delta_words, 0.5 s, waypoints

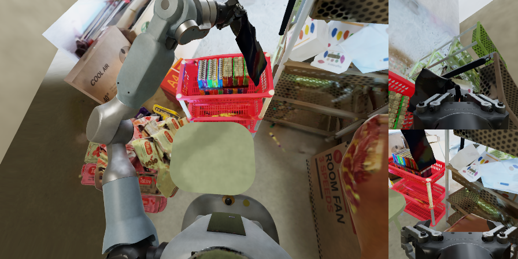R 580 466 91, -32 59 74, 91 -3 42, 104. L 96 375 561, 62 49 61, 64 -76 -4, 9. Camera 1330, -17 91 38, 98 19 0

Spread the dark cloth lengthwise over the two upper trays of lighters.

L left 30 down 7 away 1 cw 1 tipleft 2 close 9
